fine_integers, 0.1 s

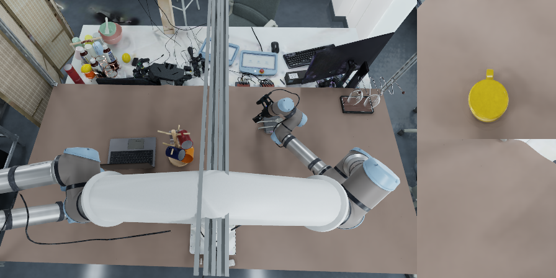R 690 -282 118, 27 36 -89, 71 -70 -6, 88. L 133 634 141, -17 30 -94, 87 49 0, 88. Camera -171 -4 1634, 41 2 -91, 2 -100 -1
68983,-28186,11801,-26352,-10816,-5830,8760,13325,63425,14126,-14232,-24354,-2557,8759

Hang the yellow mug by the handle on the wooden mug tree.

68989,-28175,11806,-26360,-10813,-5827,8760,11961,66248,13179,-13136,-24643,-2561,8760
